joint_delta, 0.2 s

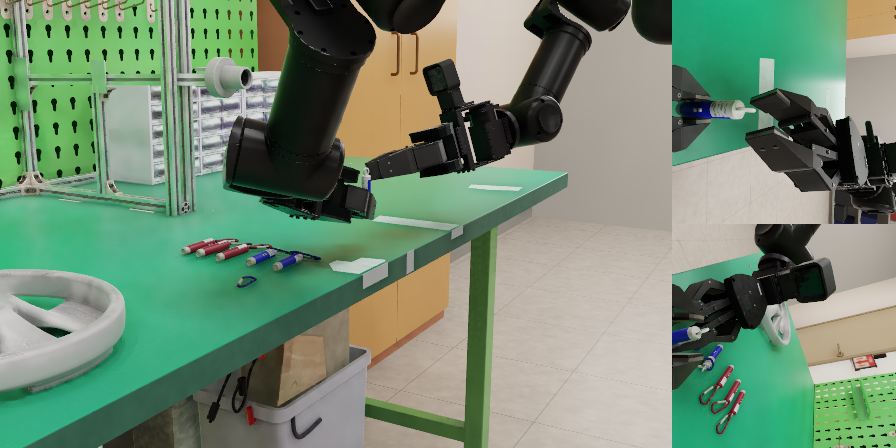R joints -61 -37 125 -92 -72 -39 0, 400 36 116, 39 90 -17, 88 -43 -22, 26. L joints -54 42 -109 -67 58 -33 -41, 407 72 61, 0 -93 -36, -100 0 2, 13. Camera -173 1087 297, 51 -83 -22, -85 -53 0

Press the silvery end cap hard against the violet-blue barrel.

R539538487619526431590501 L504464509568516477424487
